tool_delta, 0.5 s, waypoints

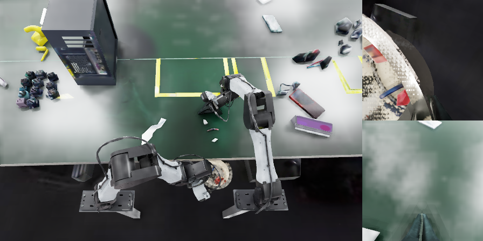R 109 927 528, -82 48 -32, -33 7 94, 0. L 114 1003 232, 48 86 15, -80 51 -32, 13. Camera 939, 1 89 46, 100 -1 0

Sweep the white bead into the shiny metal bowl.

R495474507497506500500 L497498491502501500487
